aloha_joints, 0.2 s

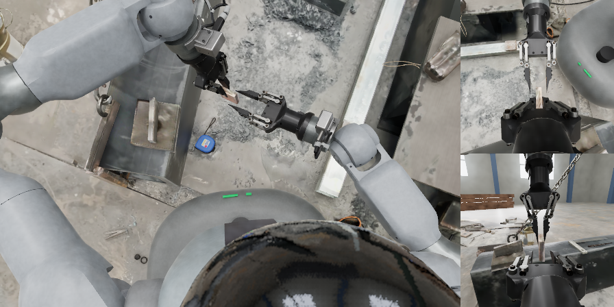R joints -67 51 10 115 24 -13 -31, 413 3 402, 48 85 -22, 87 -49 0, 39. L joints -30 -52 67 -93 -25 21 73, 425 27 419, -17 -34 -93, -87 49 -2, 12. Camera 119 33 1240, 19 -1 -98, -5 -100 0
[-0.528, -0.908, 1.167, -1.628, -0.442, 0.375, 1.265, 0.13, -1.161, 0.898, 0.177, 2.006, 0.423, -0.223, -0.537, 0.41]

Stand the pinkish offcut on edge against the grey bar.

[-0.529, -0.905, 1.167, -1.625, -0.442, 0.373, 1.267, 0.00, -1.196, 0.869, 0.207, 2.025, 0.441, -0.209, -0.543, 0.41]
